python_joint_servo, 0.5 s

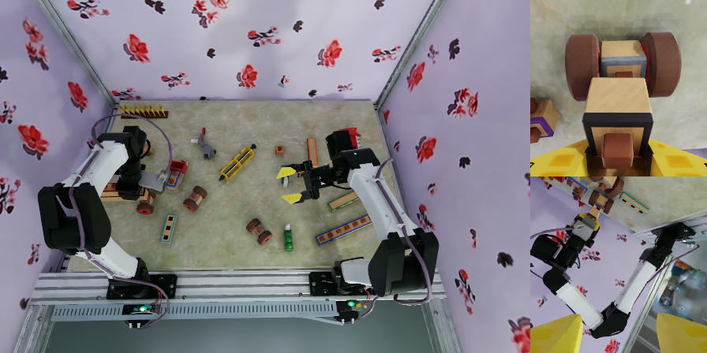R joints 9 78 64 -64 -67 75, 220 -115 236, -6 92 -38, -86 -24 -44, 48. L joints 1 97 72 -70 -16 90, 279 356 91, -9 28 -96, -100 -2 9, 31. Camera -121 -44 912, 48 -3 -88, -2 -100 2
right.servo_j([0.150, 1.357, 1.120, -1.115, -1.167, 1.305])
right.gripper.move(0.048)
left.servo_j([0.017, 1.694, 1.257, -1.217, -0.282, 1.566])
left.gripper.move(0.031)

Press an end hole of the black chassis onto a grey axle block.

left.servo_j([0.009, 1.691, 1.248, -1.211, -0.282, 1.567])
left.gripper.move(0.000)
